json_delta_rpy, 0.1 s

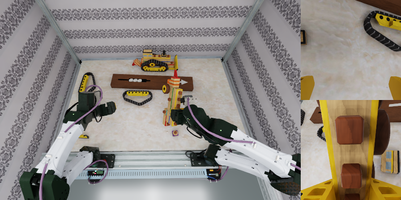R 200 -120 202, 70 40 -59, 24 -91 -34, 31. L 258 258 130, 59 -18 -79, 7 -96 27, 84. Camera -102 2 848, 49 1 -87, -1 -100 -1

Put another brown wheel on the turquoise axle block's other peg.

{"right": {"grip": 0.00}, "left": {"position": {"x": -7.4, "y": 7.0, "z": -2.9}, "rotation": {"roll": 0.7, "pitch": 2.5, "yaw": 0.7}, "grip": 0.91}}
